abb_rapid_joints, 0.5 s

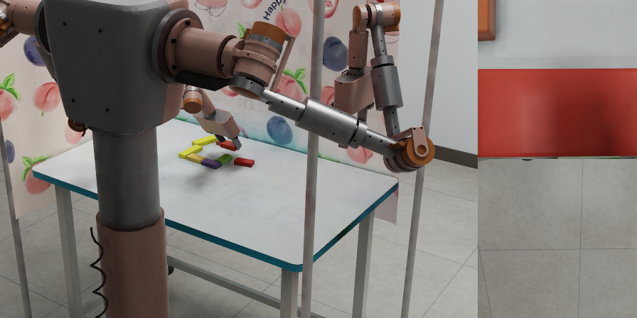R joints 142 -40 -95 -118 90 148 -39, 260 -488 325, -1 -1 -100, 100 -2 -1, 78. L joints -111 -95 146 -77 13 72 -55, 596 107 45, 57 -6 -82, -7 -100 2, 60. Camera -1244 -1203 1015, 75 52 -41, 57 -82 0
T_ROB_R: MoveAbsJ [142.1,-39.6,-95.2,-118.1,90.3,147.8,-39.5], vmax, fine, tool0;
T_ROB_R: g_MoveTo 78.0;
T_ROB_L: MoveAbsJ [-111.4,-95.3,145.7,-77.1,12.7,71.5,-55.4], vmax, fine, tool0;
T_ROB_L: g_MoveTo 59.7;

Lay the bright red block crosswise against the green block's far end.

T_ROB_L: MoveAbsJ [-110.7,-96.9,146.1,-73.0,15.6,70.2,-59.0], vmax, fine, tool0;
T_ROB_L: g_MoveTo 52.4;
